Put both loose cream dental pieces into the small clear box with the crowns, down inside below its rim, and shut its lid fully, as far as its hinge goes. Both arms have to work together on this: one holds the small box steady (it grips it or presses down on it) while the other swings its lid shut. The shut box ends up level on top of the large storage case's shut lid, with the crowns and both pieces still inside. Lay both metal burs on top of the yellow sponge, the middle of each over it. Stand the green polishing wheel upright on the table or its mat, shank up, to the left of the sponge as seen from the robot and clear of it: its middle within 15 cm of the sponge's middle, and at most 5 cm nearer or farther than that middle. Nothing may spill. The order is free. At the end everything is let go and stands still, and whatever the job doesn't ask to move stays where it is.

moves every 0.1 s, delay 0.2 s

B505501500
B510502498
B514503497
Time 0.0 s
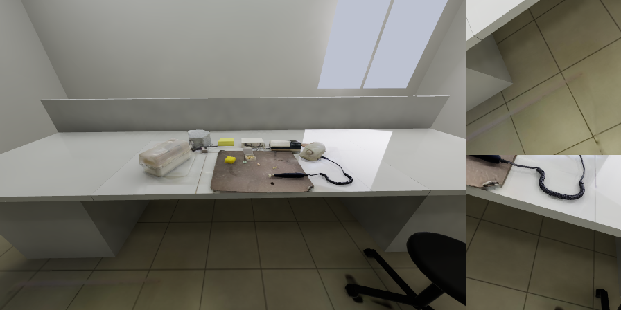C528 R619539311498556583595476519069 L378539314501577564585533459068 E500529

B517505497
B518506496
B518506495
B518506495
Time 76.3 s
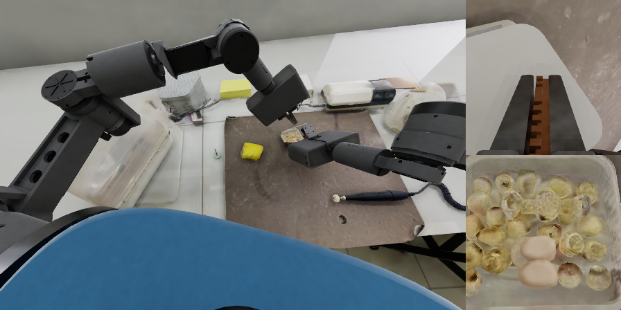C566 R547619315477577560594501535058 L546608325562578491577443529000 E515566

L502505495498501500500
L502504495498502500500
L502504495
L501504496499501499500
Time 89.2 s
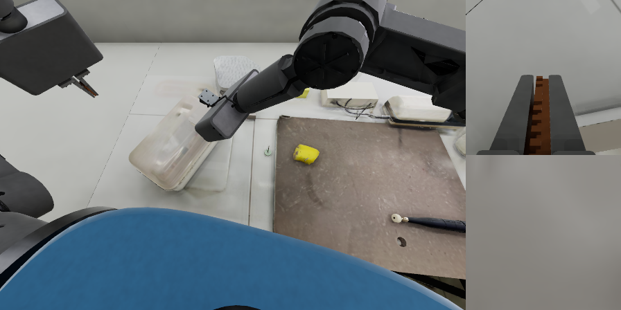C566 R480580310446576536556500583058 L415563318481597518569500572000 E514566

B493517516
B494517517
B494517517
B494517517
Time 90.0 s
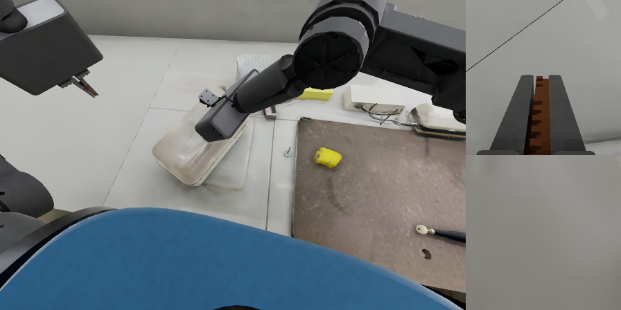C566 R476580311446576536556500583058 L411563319481597518569500572000 E514566

hold
hold
hold
hold
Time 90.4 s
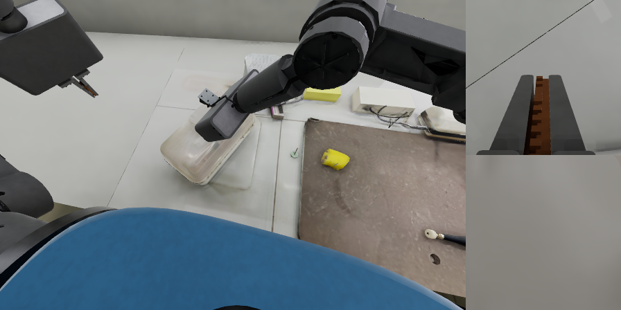C565 R484585316446576536556500583058 L419568324481597518569500572000 E514566

hold
R500504500
R500513500500499500500
R500514501
R500507500
hold
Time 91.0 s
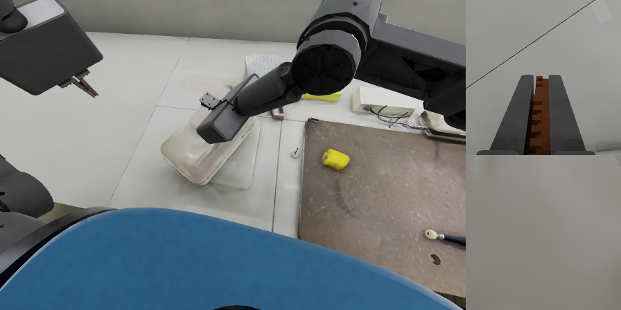C565 R480585314446576536556501583058 L415565322481597518570500572000 E514566

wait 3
R500501500
R500502500
R500502500
R500502500
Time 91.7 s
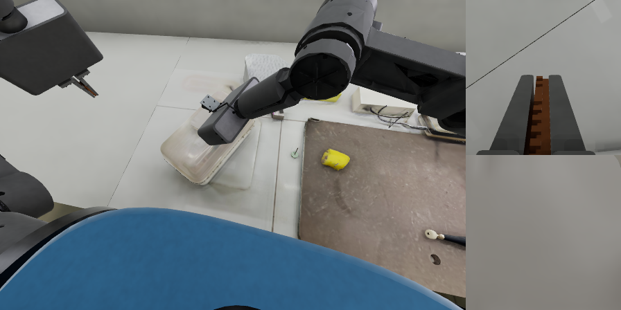C565 R480586314446576536555500583058 L415565322481597518570500572000 E514566

R500502501
R500502500
R500502500
R500502500
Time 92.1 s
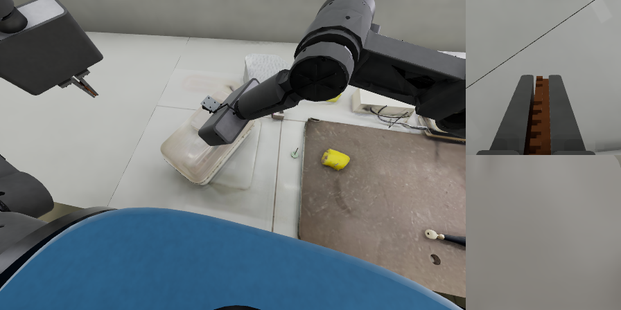C565 R480587314446576536555500583058 L415565322481597518570500572000 E514566

R500502500
R500503500
R499502500
R500500500
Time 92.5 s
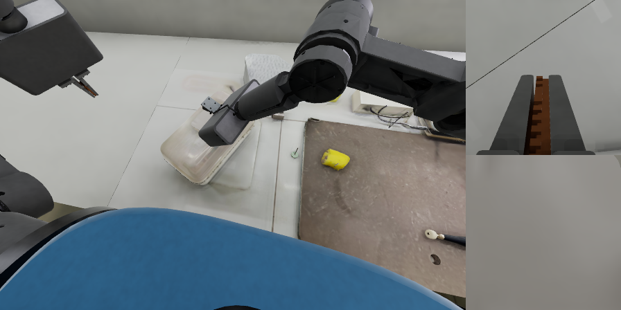C565 R480588314446576536555500583058 L415565322481597518570500572000 E514566

R500500500
hold
R500500500
hold
R500500500500500500514
R500500500500500500511
hold
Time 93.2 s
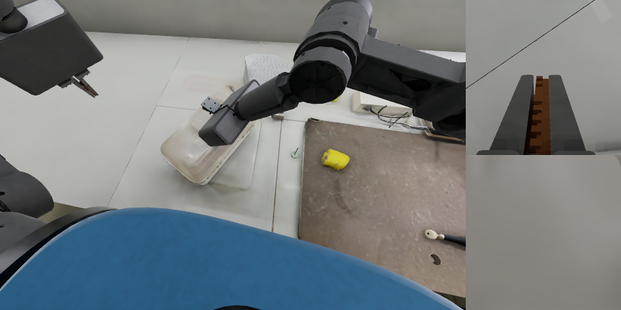C565 R480588315446576536555500583062 L415565322481597518570500572000 E514566

hold
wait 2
R501494499
R503489498
R505481496
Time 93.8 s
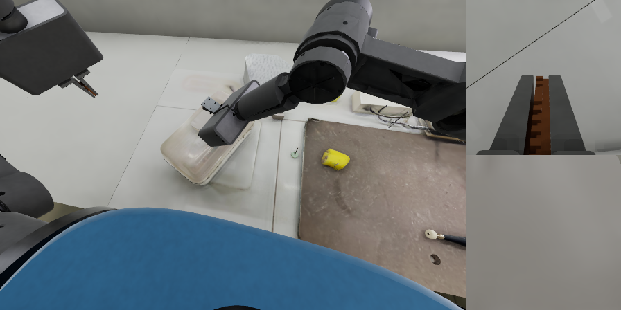C565 R480588315446576536555500583068 L415565322481597518570500572000 E514566

R507475495
R508472496
R509470495
R507476496
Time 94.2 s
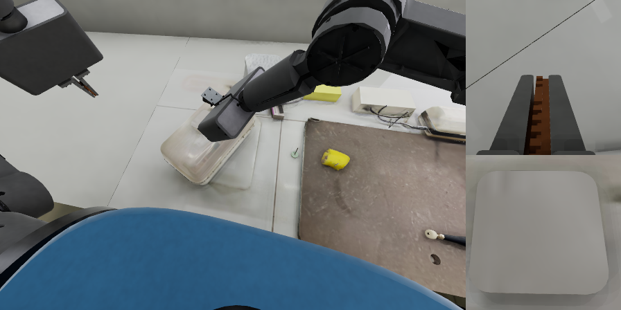C565 R483579313446576536556500583068 L415565322481597518570500572000 E514566

R505482498
R502491498
hold
hold
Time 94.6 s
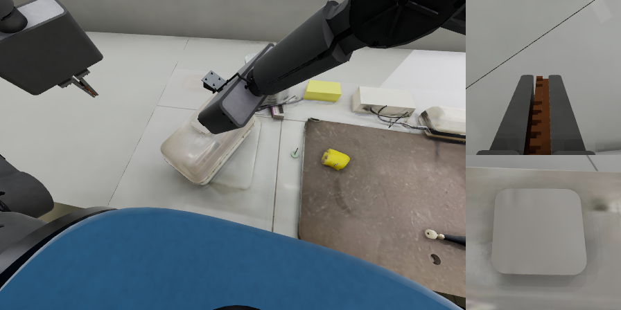C565 R485569311446576536556500583068 L415565322481597518570500572000 E514566

hold
hold
hold
hold
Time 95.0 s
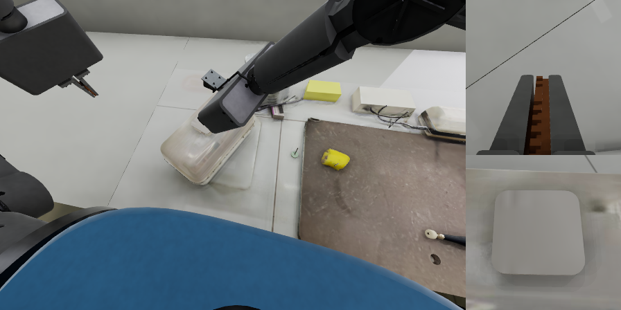C565 R485569311446576536556500583068 L415565322481597518570500572000 E514566

hold
hold
hold
hold
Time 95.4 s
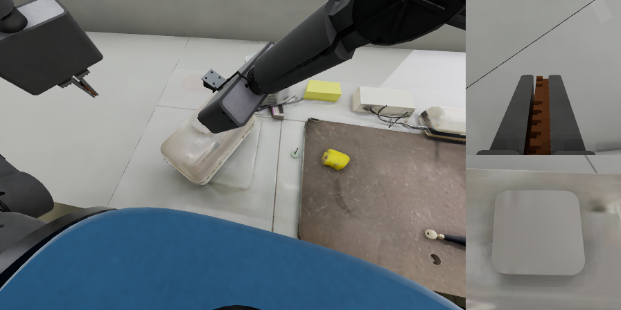C565 R485569311446576536556500583068 L415565322481597518570500572000 E514566

hold
hold
hold
hold
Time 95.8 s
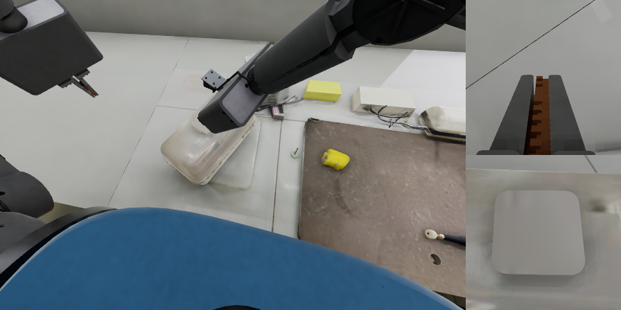C565 R485569311446576536556500583068 L415565322481597518570500572000 E514566

done
